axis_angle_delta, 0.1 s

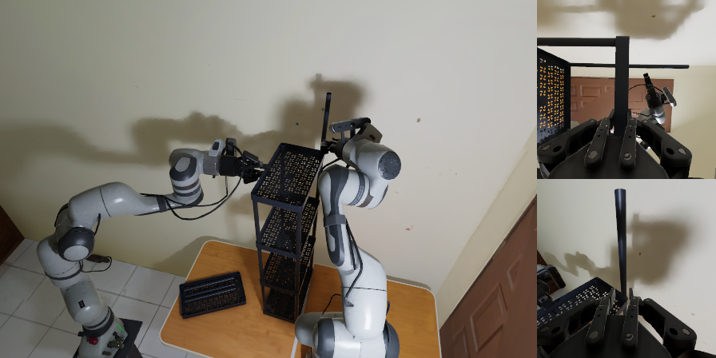R 404 -407 866, 83 39 -39, 42 -91 1, 32. L 337 -200 771, -3 -100 0, 0 0 100, 28. Camera -585 -351 1545, 74 12 -66, 15 -99 -1

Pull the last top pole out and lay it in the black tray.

right position: 0.6 0.4 -0.4; rotation: 0.97 0.24 0.07 0.4; gripper: 5.0
left gripper: 0.0
